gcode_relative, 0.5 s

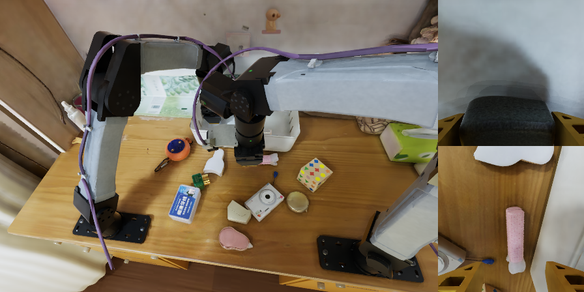R 202 -34 108, 23 1 -97, 97 12 23, 44. L 409 81 27, 12 -9 -99, -99 1 -12, 60. Camera -103 -35 543, 57 14 -81, 13 -99 -8

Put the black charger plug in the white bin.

T1 G91 G1 X0.7 Y1.7 Z-13.2 A0.0 B0.0 C0.0 S43.0
T2 G91 G1 X0.4 Y0.0 Z0.0 A-0.2 B0.3 C0.2 S72.0
